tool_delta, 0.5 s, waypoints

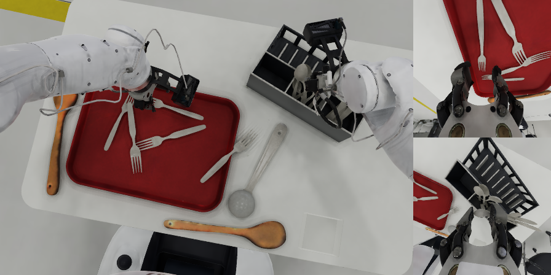R 242 825 269, -16 92 35, 97 8 24, 36. L -128 930 259, 16 99 -6, -34 0 -94, 44. Camera 998, 0 99 17, 100 0 0

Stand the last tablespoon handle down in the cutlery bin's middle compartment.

R489500516500500500515 L501500500500500500501
